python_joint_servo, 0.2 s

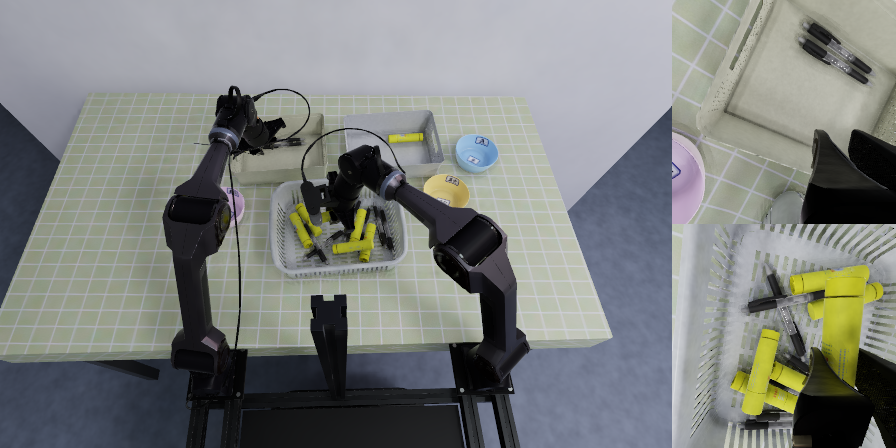R joints 39 118 -99 12 66 -71, 318 36 114, 7 26 -96, 95 28 14, 23. L joints -10 122 -116 -2 64 -39, 519 212 123, 33 -5 -94, 47 -86 21, 21. Camera -138 14 894, 48 2 -87, 0 -100 -2
right.servo_j([0.686, 2.052, -1.731, 0.218, 1.156, -1.238])
right.gripper.move(0.023)
left.servo_j([-0.167, 2.130, -2.023, -0.043, 1.120, -0.684])
left.gripper.move(0.021)

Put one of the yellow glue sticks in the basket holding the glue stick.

right.servo_j([0.686, 2.045, -1.732, 0.213, 1.159, -1.232])
right.gripper.move(0.013)
left.gripper.move(0.022)
